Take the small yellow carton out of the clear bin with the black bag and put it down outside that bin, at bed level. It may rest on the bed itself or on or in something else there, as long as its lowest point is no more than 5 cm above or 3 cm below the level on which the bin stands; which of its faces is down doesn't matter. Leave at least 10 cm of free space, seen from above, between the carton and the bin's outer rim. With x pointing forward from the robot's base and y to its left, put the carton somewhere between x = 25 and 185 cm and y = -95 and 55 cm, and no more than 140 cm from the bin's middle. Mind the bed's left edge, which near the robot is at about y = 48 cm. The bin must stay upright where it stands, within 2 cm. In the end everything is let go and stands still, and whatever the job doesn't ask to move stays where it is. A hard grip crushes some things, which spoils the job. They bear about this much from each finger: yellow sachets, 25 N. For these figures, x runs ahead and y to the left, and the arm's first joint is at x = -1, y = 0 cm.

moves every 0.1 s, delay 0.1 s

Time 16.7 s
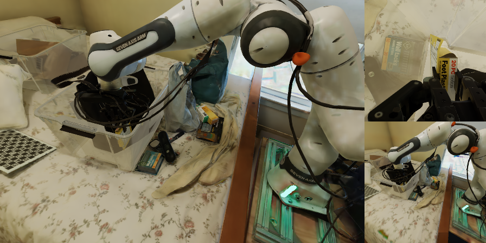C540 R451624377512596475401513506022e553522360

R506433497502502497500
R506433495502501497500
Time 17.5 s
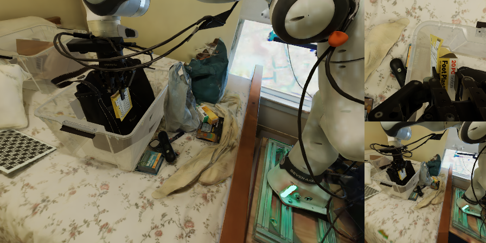C540 R456587373511596474401513505022e562510357

R499503501502502496500
R499504501502502496500
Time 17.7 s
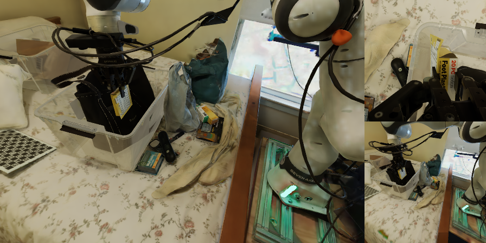C540 R456585373511596475401513505022e563510357

R498504502502502496500
R497503502502501497500
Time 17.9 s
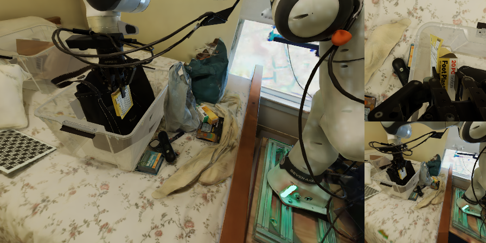C540 R457586373513596475401515506022e563510357

R495502501
R495501501
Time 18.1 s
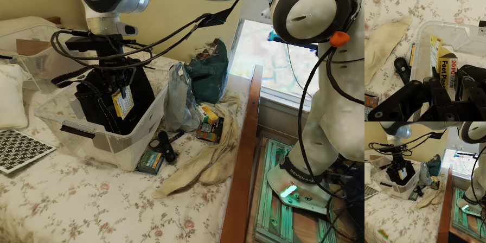C540 R457586373514596476402516507022e562511356

R496500501
R498499501
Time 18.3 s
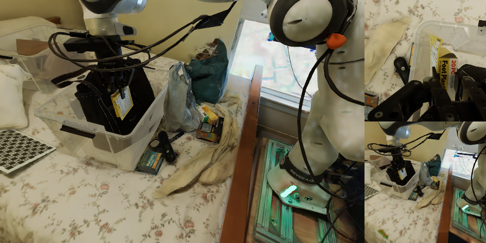C540 R456587373514596476402516507022e561512356

hold
hold
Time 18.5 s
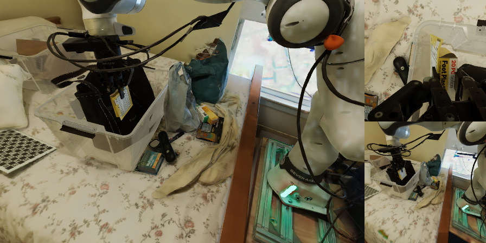C540 R455587373514596476402516507022e560512356

hold
hold
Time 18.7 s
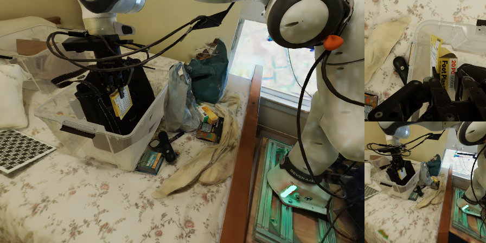C540 R455586373514596476402516507022e560512356

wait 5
R507500486500500501500
R513500472500500502500
R519499459
R517498463500501503500
